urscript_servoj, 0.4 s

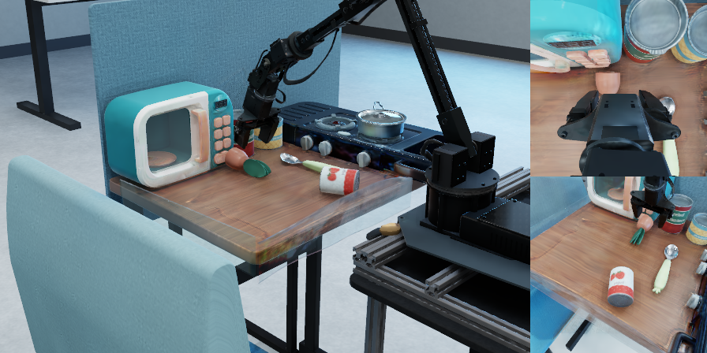R joints 1 29 2 5 36 -4, 436 14 64, 36 3 -93, 5 -100 -1, 51. Camera -482 771 464, 71 -60 -37, -65 -76 0
servoj([0.0137, 0.5082, 0.0284, 0.0787, 0.6322, -0.0678])
rq_move(3)

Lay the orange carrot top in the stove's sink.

servoj([0.0242, 0.5138, 0.0257, 0.0839, 0.6217, -0.0785])
rq_move(2)
